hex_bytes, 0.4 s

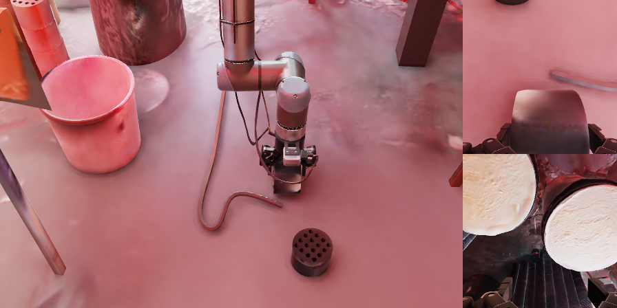R 709 46 1810, 5 89 46, -99 0 11, 88. L 128 1138 887, 0 100 0, -100 0 4, 88. Camera 1205, -2 76 64, 100 2 0

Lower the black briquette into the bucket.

8008008008008008000007FD800826800800800016
